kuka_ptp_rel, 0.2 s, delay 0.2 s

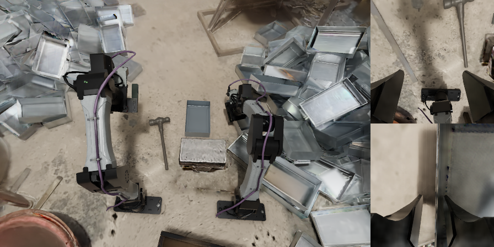R joints -1 117 81 -28 -9 -18, 452 -209 25, 44 16 -88, 32 -95 -1, 31. L joints 11 86 111 -87 5 9, 280 266 308, 48 1 -88, 2 -100 0, 87. Camera -142 5 919, 52 3 -85, 6 -100 0

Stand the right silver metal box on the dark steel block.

R: PTP_REL {A1 0.03, A2 0.09, A3 0.03, A4 0.07, A5 0.01, A6 0.03}
R: GRIP(30.1)
